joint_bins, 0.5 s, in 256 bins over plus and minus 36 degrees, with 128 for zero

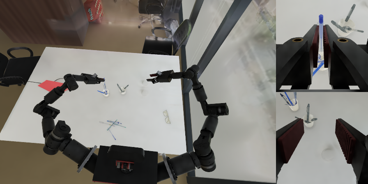R joints -37 47 85 -90 83 84 -17, 609 -88 362, 31 68 -67, 91 -43 -1, 47. L joints 46 43 -75 -101 -63 76 -13, 605 330 261, 50 -41 -77, -64 -77 0, 6. Camera -91 -42 1367, 48 3 -88, 10 -99 2

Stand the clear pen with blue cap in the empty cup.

128 128 128 128 128 128 128 146 145 133 129 123 142 113 128 2
